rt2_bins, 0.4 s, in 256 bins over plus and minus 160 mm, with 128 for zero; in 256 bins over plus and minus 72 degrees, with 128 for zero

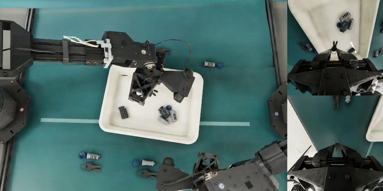R -198 -144 51, 1 -1 -100, 99 -15 1, 21. L 75 4 61, -1 2 -100, -92 40 2, 20. Camera -179 -3 797, 29 2 -96, 2 -100 -2

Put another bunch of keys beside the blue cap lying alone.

0 128 128 128 128 128 128 191 128 128 127 128 128 128 198
